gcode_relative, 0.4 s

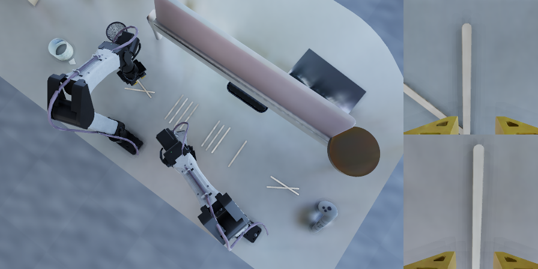R 91 32 40, 0 0 -100, 74 -68 0, 21. L 246 393 48, 2 0 -100, 97 -25 2, 21. Camera 124 -43 964, 9 7 -99, 58 -81 -1

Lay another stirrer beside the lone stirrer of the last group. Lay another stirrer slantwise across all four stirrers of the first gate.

T1 G91 G1 X-0.2 Y0.2 Z-12.3 A0.0 B0.3 C0.1 S21.5
T2 G91 G1 X-0.6 Y-0.3 Z-12.8 A0.2 B0.3 C0.1 S21.6
